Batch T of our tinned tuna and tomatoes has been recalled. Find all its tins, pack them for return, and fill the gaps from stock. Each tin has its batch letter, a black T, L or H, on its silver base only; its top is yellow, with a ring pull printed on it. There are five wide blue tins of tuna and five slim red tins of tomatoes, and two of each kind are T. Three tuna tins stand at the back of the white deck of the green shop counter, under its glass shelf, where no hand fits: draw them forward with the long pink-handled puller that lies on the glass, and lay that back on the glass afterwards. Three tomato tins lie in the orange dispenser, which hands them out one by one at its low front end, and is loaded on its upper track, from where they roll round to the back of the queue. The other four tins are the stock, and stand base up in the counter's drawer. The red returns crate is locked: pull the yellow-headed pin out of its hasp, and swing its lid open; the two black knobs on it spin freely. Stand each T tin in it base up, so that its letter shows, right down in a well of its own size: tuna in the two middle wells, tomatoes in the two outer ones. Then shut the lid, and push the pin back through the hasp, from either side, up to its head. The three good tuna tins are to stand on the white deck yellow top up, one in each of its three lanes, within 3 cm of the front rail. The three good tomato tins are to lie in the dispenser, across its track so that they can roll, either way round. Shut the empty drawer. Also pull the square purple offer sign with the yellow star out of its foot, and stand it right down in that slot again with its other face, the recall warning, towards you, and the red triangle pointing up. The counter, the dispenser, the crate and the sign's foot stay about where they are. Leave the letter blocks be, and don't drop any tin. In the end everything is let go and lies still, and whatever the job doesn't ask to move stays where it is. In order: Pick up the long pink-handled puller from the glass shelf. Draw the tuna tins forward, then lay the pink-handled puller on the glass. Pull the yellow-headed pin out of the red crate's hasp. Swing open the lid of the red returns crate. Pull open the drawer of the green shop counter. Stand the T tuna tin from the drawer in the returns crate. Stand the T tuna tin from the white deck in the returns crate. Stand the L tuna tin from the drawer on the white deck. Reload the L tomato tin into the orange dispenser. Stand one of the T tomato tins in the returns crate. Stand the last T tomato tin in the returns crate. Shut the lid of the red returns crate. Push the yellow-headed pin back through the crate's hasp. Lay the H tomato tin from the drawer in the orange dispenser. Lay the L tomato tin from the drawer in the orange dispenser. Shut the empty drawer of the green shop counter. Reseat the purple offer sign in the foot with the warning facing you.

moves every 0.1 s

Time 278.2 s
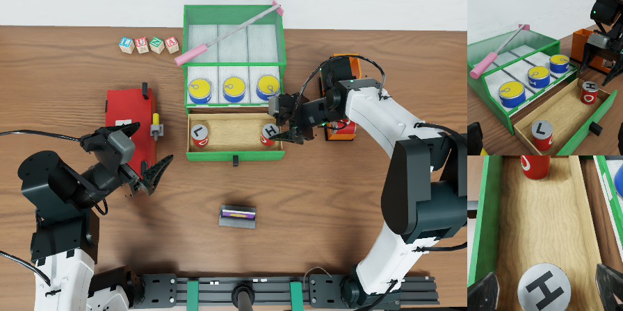C572 R527673324425566503496491600067 L466638300568521570571501430093

L501502500
hold
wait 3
R500512501498500499500
R501523501496500499500
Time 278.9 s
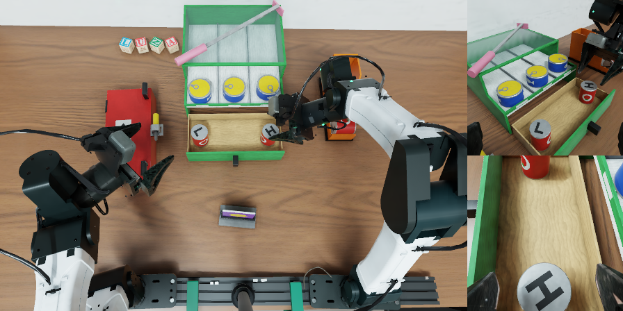C572 R527674324425566503496492600067 L467638300569521569571500430093

R501530501494500499500
R501529500495500499500
R500522502497500499500
R500517502
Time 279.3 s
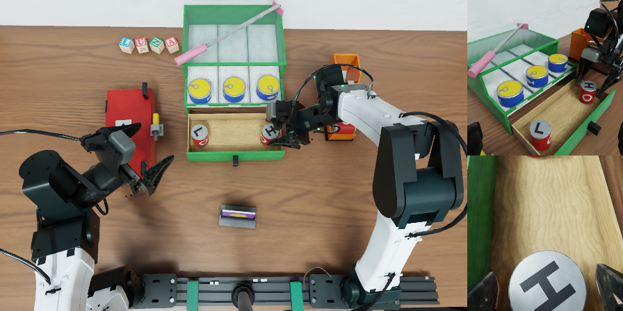C572 R527683324425567499496498600067 L467638300569521569571500430093

R500511501
R500506500
R500503500
R500503500
R500503501
R500503501
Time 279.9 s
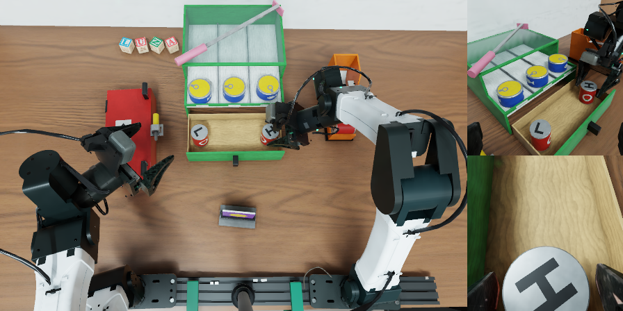C572 R527685324425567499496498600067 L467638300569521569571500430093

R500502500
hold
hold
hold
R500500501500500500460
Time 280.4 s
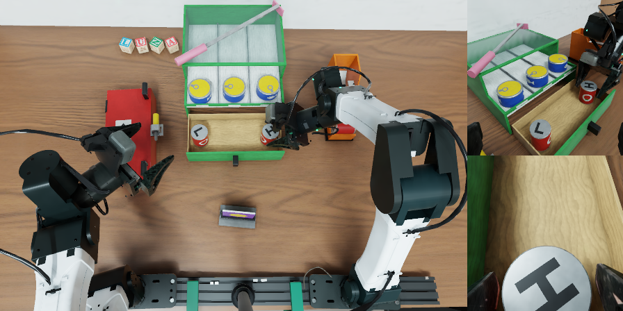C572 R527685324425567498496498600056 L467638300569521569571500430093

R501500501500500500460
R501500501500500500460
R501501501500500500460
R501501501500500500460
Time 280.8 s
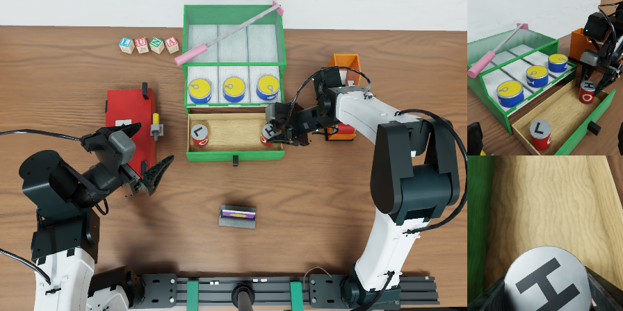C572 R527685324425567498496498600044 L467638300569521569571501430093

R500501501499500500460
R500479500503500500490
R500457500507500501490
R508432510511505500490
R514407522516511499490
R521426529500522500490
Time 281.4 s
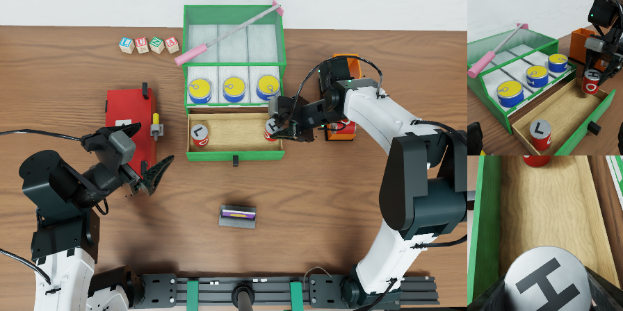C572 R528673325428569504500495600044 L467638300569521569571501430093

R530456532482534501490
R535476528469541502490
R535481525465544503490
R534477526466546504490
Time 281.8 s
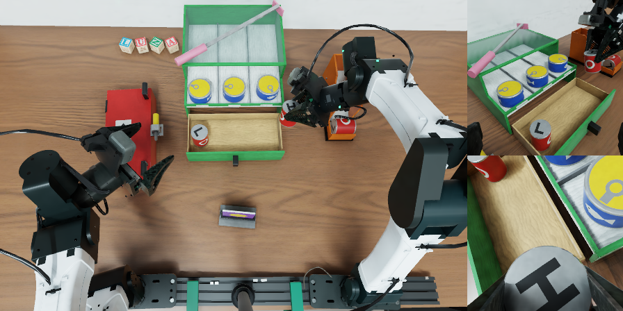C572 R539666332431572510537524590044 L467638300569521569571501430093

R535473527468547505490
R536473526468548506490
R536476524468548507490
R537479522468549507490
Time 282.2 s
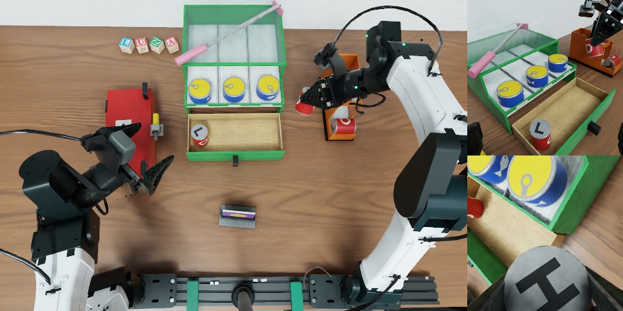C572 R550661339435575516570550551044 L467638300569521569571501430093

R537480521468549508490
R538481520469550508490
R538482520470550509490
R539484518470550509490
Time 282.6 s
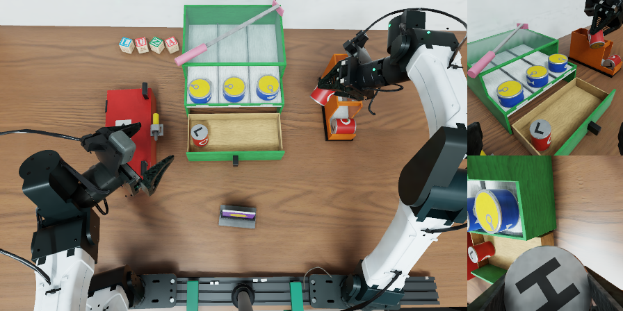C572 R561659344440577520578562494044 L467638300569521569571501430093

R539485516471551510490
R540488515472551510490
R541488514472551510490
R541490513473552511490
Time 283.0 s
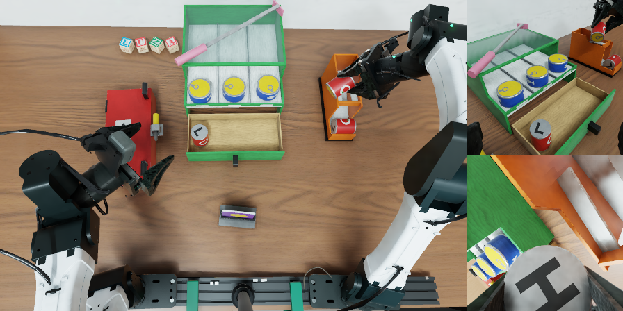C572 R572659347445580524556557440044 L467638300569521569571501430093

R541492512474552511490
R541489509477548509490
R542486508481543507490
R518490506488527506490
